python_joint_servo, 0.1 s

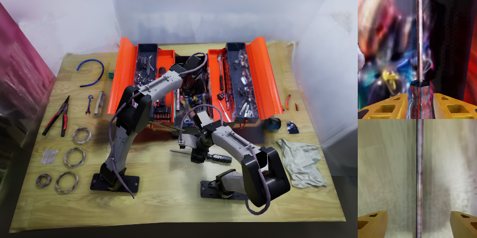R joints 28 71 35 -47 -14 -55, 153 -102 45, -1 27 -96, 99 -9 -4, 57. L joints -35 128 110 -43 9 -47, 435 -110 114, 32 -41 -85, 8 -89 46, 23. Camera -182 -37 913, 50 2 -87, 6 -100 2
right.servo_j([0.493, 1.240, 0.605, -0.816, -0.238, -0.961])
right.gripper.move(0.057)
left.servo_j([-0.616, 2.225, 1.921, -0.743, 0.156, -0.823])
left.gripper.move(0.023)

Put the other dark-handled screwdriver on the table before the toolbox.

right.servo_j([0.456, 1.123, 0.808, -1.084, -0.240, -0.954])
right.gripper.move(0.058)
left.servo_j([-0.604, 2.361, 2.051, -0.736, 0.162, -0.813])
